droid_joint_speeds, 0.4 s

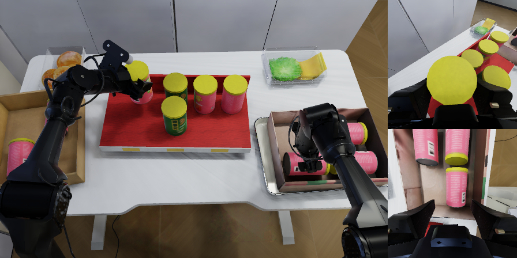R joints 6 93 -72 -11 67 98, 328 -291 118, 12 -19 -97, -99 -4 -11, 82. L joints -2 108 -96 -41 47 55, 506 161 199, 58 -46 -67, -63 -78 -1, 68. Camera -7 1 846, 48 1 -88, 1 -100 0

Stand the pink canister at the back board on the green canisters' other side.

[0.00, 0.00, 0.00, 0.00, 0.00, 0.00, 0.18, -0.01, 0.04, 0.16, -0.13, -0.16, 0.19, 0.37]
